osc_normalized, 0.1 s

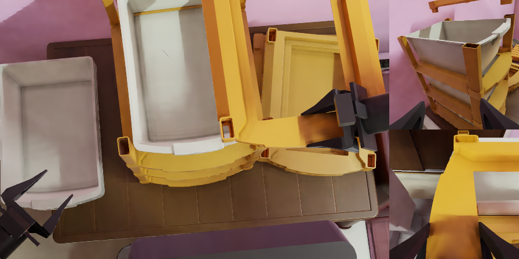R 332 -174 541, -3 83 -55, 100 3 -2, 49. L 284 263 461, 67 -73 -14, -74 -65 -18, 59. Camera 163 32 1482, 19 -2 -98, -9 -100 0

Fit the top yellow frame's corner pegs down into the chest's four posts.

[-0.006, 0.076, -0.011, -0.006, 0.010, -0.001, 0.88, 0.000, 0.000, 0.000, 0.000, 0.000, 0.000, -0.32]
